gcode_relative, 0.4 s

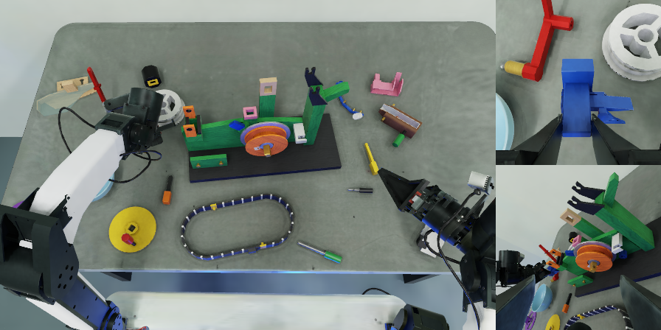R 253 -230 266, 75 62 -23, 22 -56 -80, 69. L 416 284 104, 44 31 -84, 45 -89 -9, 24. Camera -2 7 851, 43 2 -90, 2 -100 -1

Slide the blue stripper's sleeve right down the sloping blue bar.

T1 G91 G1 X0.0 Y0.0 Z0.0 A0.0 B0.0 C0.0 S69.7
T2 G91 G1 X-27.6 Y-12.0 Z59.8 A12.0 B2.7 C-9.8 S0.0
